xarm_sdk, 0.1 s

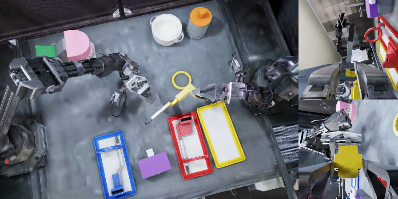R 12 -171 140, 37 90 -24, 3 -27 -96, 44. L -6 -47 135, -91 -40 12, 0 -28 -96, 19. Camera -159 20 887, 24 -5 -97, -23 -97 -1
right.set_servo_cartesian([11.9, -171.0, 140.4, -104.1, -7.0, -20.5])
right.set_gripper_position(595)
left.set_servo_cartesian([-5.6, -47.5, 134.8, -83.1, 15.1, 115.5])
left.set_gripper_position(261)

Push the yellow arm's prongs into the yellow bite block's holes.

right.set_servo_cartesian([14.0, -172.8, 138.5, -104.4, -7.0, -20.8])
right.set_gripper_position(0)
left.set_servo_cartesian([-8.6, -45.2, 133.8, -83.1, 15.2, 114.5])
left.set_gripper_position(293)
